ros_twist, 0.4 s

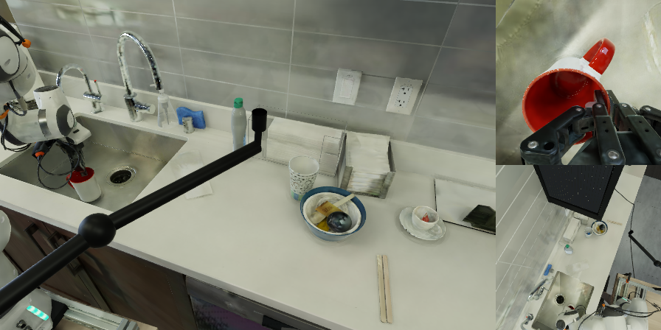R 504 234 -78, -2 0 -100, 79 61 -2, 6. Camera -161 -637 722, 72 23 -65, 30 -95 -1

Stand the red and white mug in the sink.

twist: {linear: {x: -0.001, y: 0.000, z: -0.001}, angular: {x: 0.00, y: 0.01, z: 0.01}}
gripper: {position: 0.040}
